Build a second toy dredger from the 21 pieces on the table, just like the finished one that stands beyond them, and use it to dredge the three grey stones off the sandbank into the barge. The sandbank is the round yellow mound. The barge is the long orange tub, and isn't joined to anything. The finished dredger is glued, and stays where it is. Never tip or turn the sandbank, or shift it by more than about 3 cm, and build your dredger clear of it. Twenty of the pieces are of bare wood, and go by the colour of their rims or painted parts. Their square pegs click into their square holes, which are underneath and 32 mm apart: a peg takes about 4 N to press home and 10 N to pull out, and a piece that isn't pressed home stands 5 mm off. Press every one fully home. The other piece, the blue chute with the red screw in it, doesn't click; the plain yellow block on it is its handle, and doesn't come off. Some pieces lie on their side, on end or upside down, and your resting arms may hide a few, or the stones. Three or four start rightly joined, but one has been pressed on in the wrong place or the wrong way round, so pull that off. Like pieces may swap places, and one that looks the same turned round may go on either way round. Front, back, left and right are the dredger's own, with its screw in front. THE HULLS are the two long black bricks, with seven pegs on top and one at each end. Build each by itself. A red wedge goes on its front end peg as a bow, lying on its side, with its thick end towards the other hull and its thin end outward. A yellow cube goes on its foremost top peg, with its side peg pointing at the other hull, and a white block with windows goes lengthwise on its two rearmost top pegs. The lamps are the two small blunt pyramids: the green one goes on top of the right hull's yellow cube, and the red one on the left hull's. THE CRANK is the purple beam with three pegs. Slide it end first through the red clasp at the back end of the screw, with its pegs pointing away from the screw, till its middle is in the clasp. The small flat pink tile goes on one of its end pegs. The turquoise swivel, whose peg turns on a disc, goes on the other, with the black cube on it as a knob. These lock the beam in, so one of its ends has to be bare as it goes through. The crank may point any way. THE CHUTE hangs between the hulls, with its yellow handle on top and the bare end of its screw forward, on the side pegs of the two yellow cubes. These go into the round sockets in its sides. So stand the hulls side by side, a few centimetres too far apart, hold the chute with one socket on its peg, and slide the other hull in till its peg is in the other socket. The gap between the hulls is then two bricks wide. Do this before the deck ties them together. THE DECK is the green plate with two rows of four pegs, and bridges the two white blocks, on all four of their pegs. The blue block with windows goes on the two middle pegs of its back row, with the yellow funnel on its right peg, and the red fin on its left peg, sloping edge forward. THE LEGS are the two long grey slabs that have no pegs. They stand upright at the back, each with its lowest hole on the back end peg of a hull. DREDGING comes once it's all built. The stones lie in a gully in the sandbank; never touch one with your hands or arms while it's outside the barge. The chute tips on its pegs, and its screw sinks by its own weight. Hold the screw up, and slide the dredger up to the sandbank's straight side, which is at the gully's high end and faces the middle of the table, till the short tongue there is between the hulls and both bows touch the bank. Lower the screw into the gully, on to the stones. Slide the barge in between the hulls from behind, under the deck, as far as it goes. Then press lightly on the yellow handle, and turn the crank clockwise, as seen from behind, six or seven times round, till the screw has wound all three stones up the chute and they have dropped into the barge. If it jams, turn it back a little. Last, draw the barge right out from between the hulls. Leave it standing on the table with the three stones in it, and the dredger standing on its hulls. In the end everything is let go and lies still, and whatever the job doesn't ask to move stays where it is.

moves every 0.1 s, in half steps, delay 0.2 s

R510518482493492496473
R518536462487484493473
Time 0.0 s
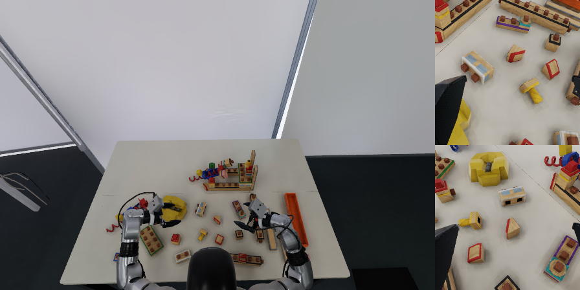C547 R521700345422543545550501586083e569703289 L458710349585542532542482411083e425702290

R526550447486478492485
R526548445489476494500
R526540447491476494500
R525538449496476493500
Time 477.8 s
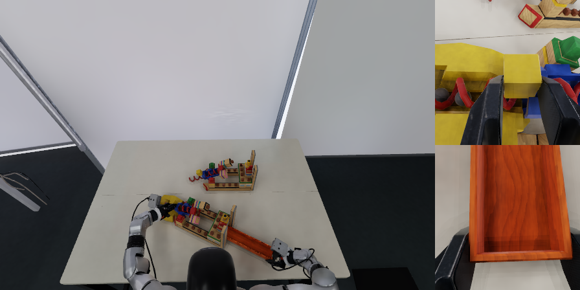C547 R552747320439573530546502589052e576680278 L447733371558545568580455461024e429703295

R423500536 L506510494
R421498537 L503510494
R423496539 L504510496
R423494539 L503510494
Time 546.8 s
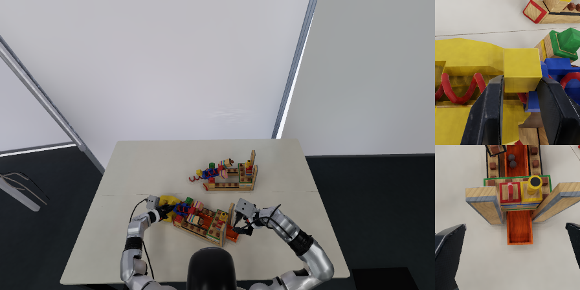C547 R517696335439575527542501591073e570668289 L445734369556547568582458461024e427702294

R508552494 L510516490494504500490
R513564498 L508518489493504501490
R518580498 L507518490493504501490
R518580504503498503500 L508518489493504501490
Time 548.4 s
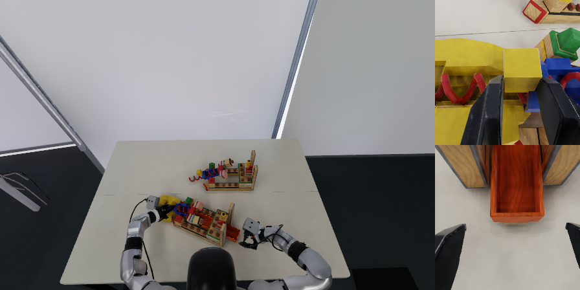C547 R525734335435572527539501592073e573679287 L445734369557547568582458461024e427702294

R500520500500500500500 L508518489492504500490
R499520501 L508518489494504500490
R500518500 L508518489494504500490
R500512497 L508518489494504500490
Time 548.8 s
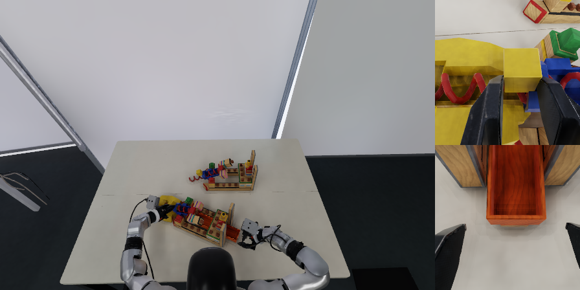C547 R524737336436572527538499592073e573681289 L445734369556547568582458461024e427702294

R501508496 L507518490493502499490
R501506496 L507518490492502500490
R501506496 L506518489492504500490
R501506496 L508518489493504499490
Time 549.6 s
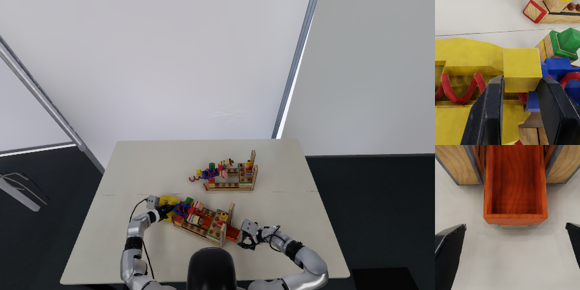C547 R524739336436572527539499592073e573682289 L445734369557547568582458461024e427702294

L508518489494502500490
L508518489492504500490
L507518490492504500490
L507518490492504500490
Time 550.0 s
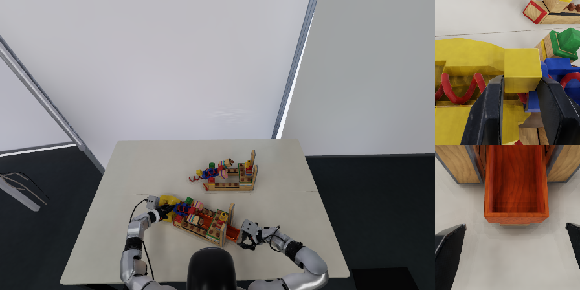C547 R524739336436572527539500592073e573682289 L445734369556547568582458461024e427702293

L508518489494504500490
L508518489494504500490
R490516507 L508516489494504500490
R479532516 L507518490492504500490
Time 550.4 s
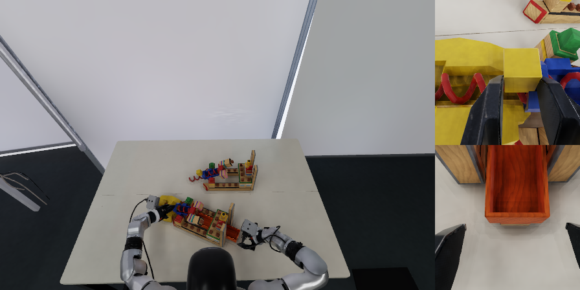C547 R524739336436572527539500592073e573682290 L445734369557547568582458461024e427702294

R473538519 L507518490492504500490
R478536517 L508518489493504501490
R483530514 L508518489494504500490
R486524511 L508518489494504500490
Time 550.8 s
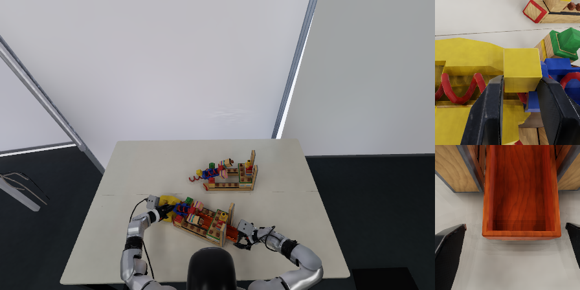C547 R520744338435571527538501592073e571686293 L445734369557547568582458461024e427702294

R494514509 L508518489494502500490
R499506504 L508518489494502500490
R500502503500500497467 L508518489494502500490
R499502501499498499467 L507518490493504499490
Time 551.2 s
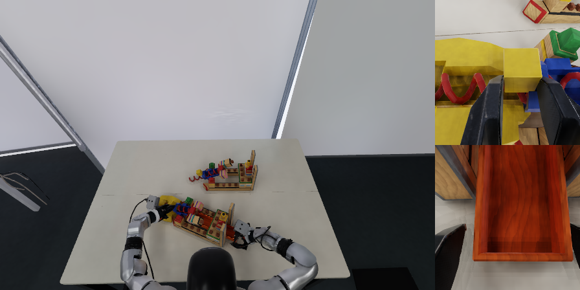C547 R517748339435571527539500592073e569689295 L445734369556547568582458461024e427702294

R499500501499498499480 L507518490492504500490
R497498503500498500489 L508518489492504500490
R499498501501500499489 L508518489494504500490
R499498501500500500489 L508518489494504500490
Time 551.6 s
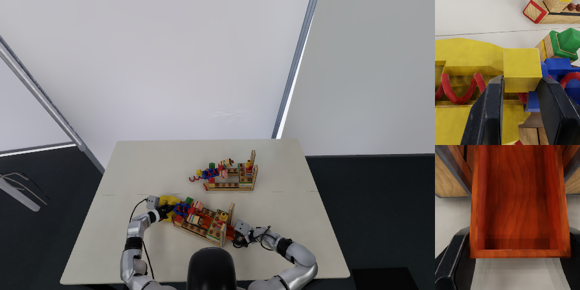C547 R518748339436572527539500592052e569689296 L445734369557547568582458461024e427702294

R513498493 L508518489494504500490
R527496487 L507518490493504501490
R546496478 L508518489493504501490
R555494473 L506518489492502500490
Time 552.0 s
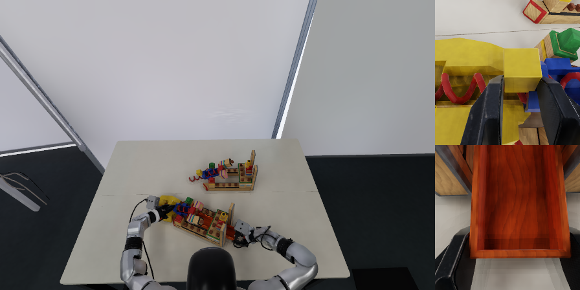C547 R519748339437573527539500592052e570689295 L445734369557547568582458461024e427702294

R562494468 L508518489493504501490
R562496468 L508518489493504501490
R565496468 L507518490493504501490
R568496471 L507518490493504499490
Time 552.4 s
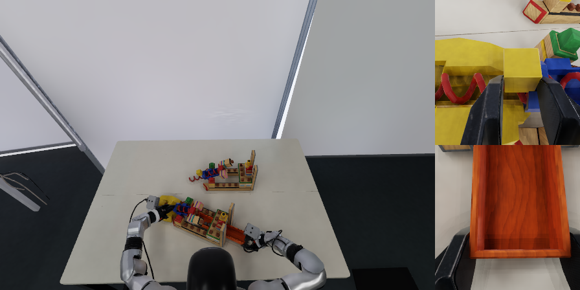C547 R530748334437573527540501592052e573685289 L445734369557547568582458461024e427702294

R569496473 L507518490493504499490
R570496471 L508518489494504500490
R572496470 L508516489494504500490
R573494471 L508516489494504500490
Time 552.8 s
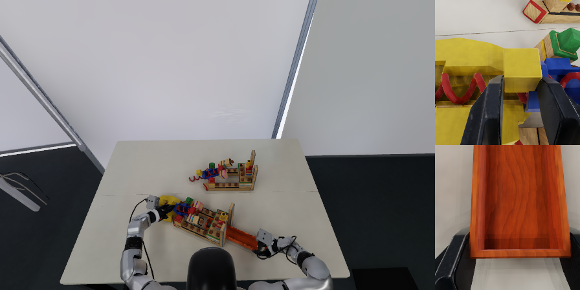C547 R542748328436573526539501592052e575683284 L445734369557547568582457461024e427702294

R575494473 L508518489493502501490
R578494473 L508518489493502501490
R554494483 L507518490493502501490
R548494485 L507518490493504499490
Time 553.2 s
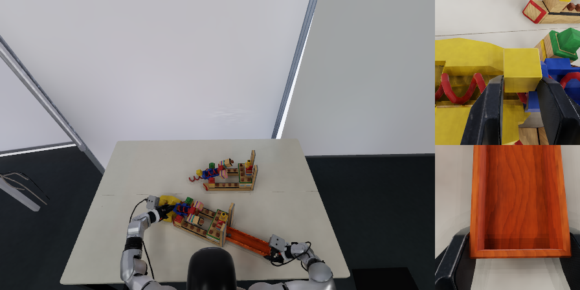C547 R553748323435572525537502593052e576683281 L445734369557547568582458461024e427702294

R545498483 L506518489493504499490
R551500483 L508518489493504499490
R545498485 L510518490494504500490
R540498488 L508518489493504501490
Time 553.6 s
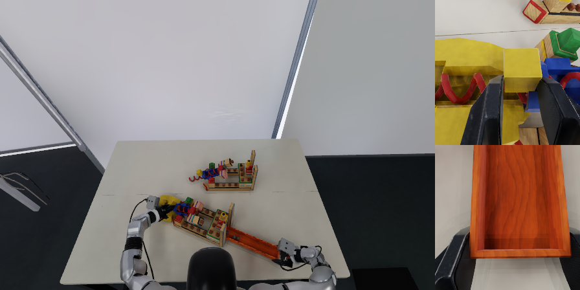C547 R561747320435571525537502593052e576684280 L445734369557547568582458461024e427702294

R534500488 L508518489493504501490
R530500490 L508518489493504501490
R525498491 L507518490493504501490
R525498491 L507518490493504501490
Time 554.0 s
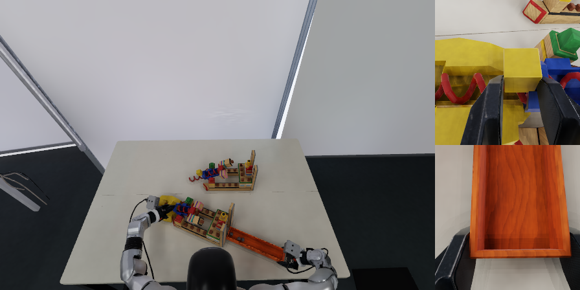C547 R565748318434571525537501593052e576687280 L445734369557547568582458461024e427702294

R525500491 L507518490493502501490
R528500491 L508518489494502500490
R525498494 L508518489494504500490
R520498497 L507518490493504499490
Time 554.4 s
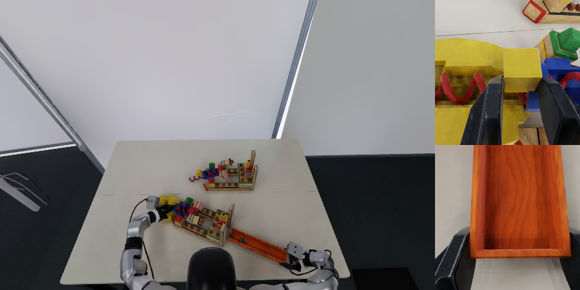C547 R568748317434571525537502593052e576688280 L445734369557547568582458461024e427702294

R514498497 L507518490492504500490
R511498497 L508518489493504501490
R511498497 L508518489493504501490
R511498497 L508518489493504501490
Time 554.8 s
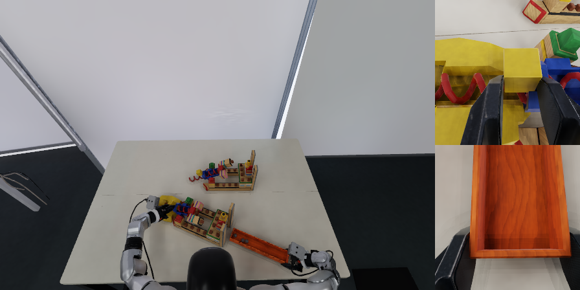C547 R569748316434571525538502593052e576689280 L445734369557547568582458461024e427702294

R511498497 L507518490492502500490
R508500497 L507518490492502500490
R506500497 L506518489494502500490
L508518489494504500490
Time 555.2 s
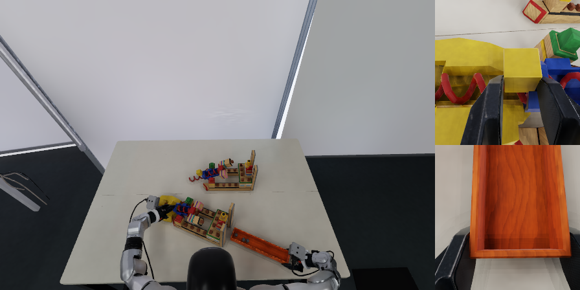C547 R570747316435571527539501592052e576689279 L445734369557547568582458461024e427702294

L508518489494504500490
L507518490492504500490
L507518490492504500490
L507518490492504500490
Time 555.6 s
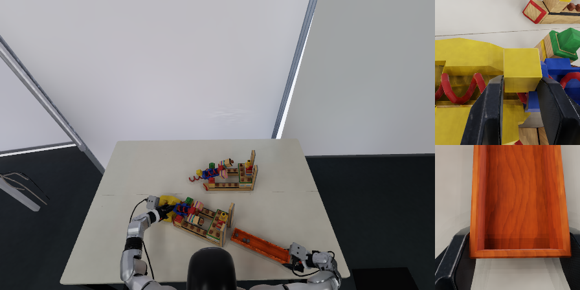C547 R570747316435571527539501592052e576689279 L445734369557547568582458461024e427702294

L508518489494504500490
L508516489494504500490
L507520487493504499490
L503526486491502497490
R500500500500500500523 L503524486491502497516
R500500500501500499523 L504524487491504497515
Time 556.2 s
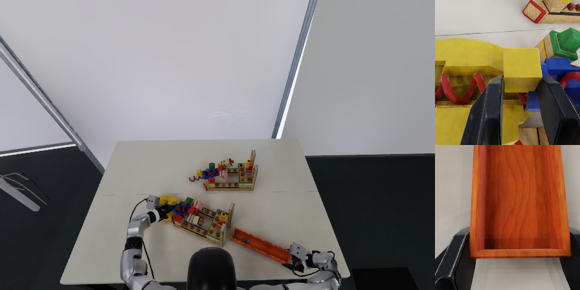C547 R570747316435571527539501592052e576689279 L445734369557547568582457461024e427702294

R500502500500500500516 L506522486491504497511
L510520484493506499500
R500504497 L511520486493506501500
L511520486492506500500
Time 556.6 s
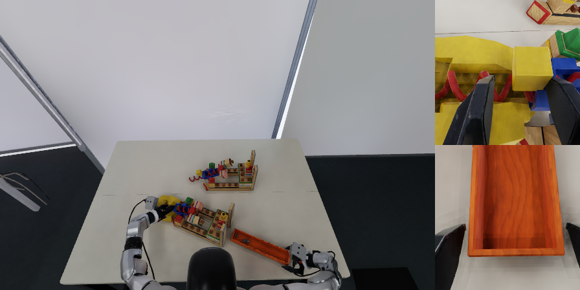C547 R570747316435571527539500592074e576689279 L443734369556546569582456463038e428702294

L511520486492506500500
R501490501 L508514480492506500500
R504480499 L504506476492506500500
R508462500 L497492466493506499500
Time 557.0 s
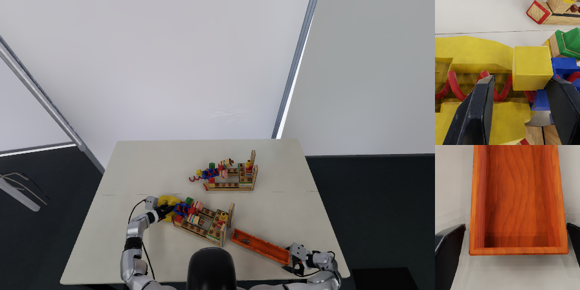C547 R571747316435571527539501592074e576689279 L443734369556546569582457462038e427702293

R511448503 L491476463493506496500
R513434510 L487448468500506494500
R514428514 L487406482513506493500
R513430518 L489390486518506493500
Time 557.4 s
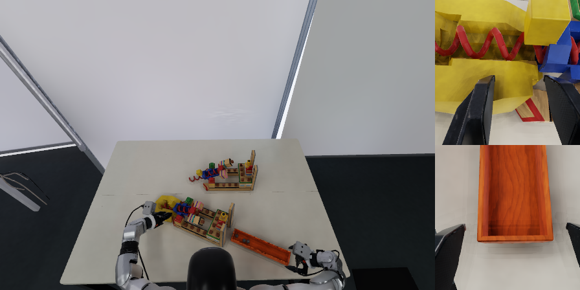C547 R573741315436572526539501592074e576684278 L440739361555556562583455468038e424701289

R513436521 L491388489518506493500
R510452518 L499402496518506493500
R510464515 L503416500518506493500
R507478510 L510436507518506493500
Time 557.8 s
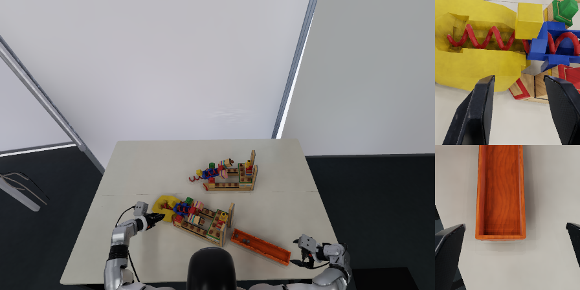C547 R575730318435571526538501592074e576679278 L434729356554557562584455469038e420696285

R504486507 L511444511518506493500
R501492504 L511450514518506493500
R501494504 L510452515517506494500
R501494504 L509454517518506496500
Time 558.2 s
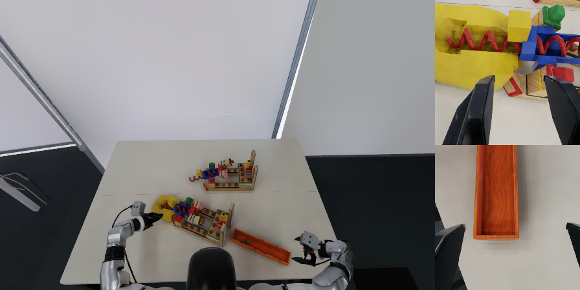C547 R576727319435571526539502592074e576678278 L434725354555556562583454468038e419694283

R500496506 L507454515517504497500
R500496503 L504464513514504497500
L506474508510502499500
L503484506507502499500
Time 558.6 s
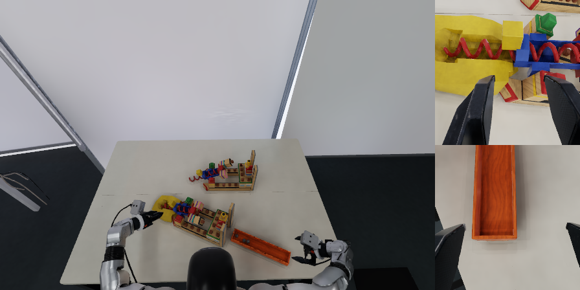C547 R576726320435571527539501592074e576678278 L435722356557553563582454465038e419693283

L501494501
hold
hold
hold
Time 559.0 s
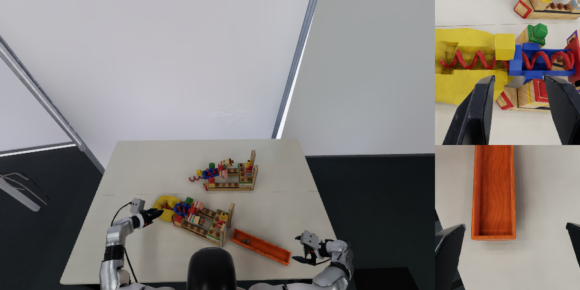C547 R576726320435571527539501592074e576678278 L435719357558550565581455463038e419693283

hold
hold
hold
hold
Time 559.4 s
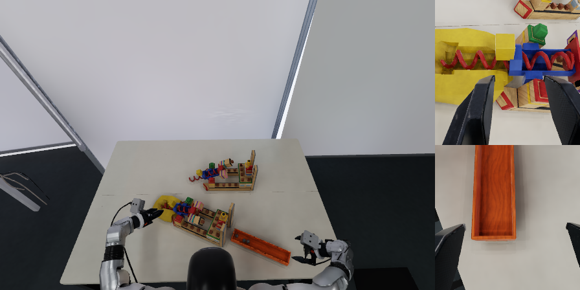C547 R576726320435571527539501592074e576678278 L435719357558550565581455463038e419693283

hold
hold
hold
hold
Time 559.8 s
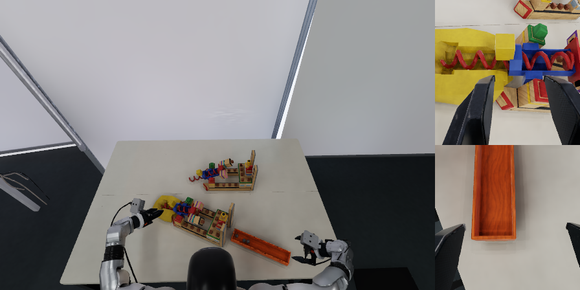C547 R576726320435571527539501592074e576678278 L435719356558550565581455462038e419693283

hold
hold
hold
hold
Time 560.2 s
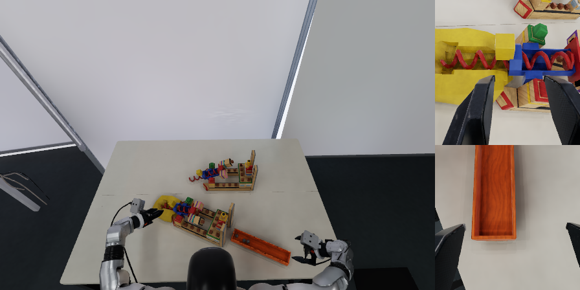C547 R576726320435571527539501592074e576678278 L435719356558550565581455462038e419693283

done
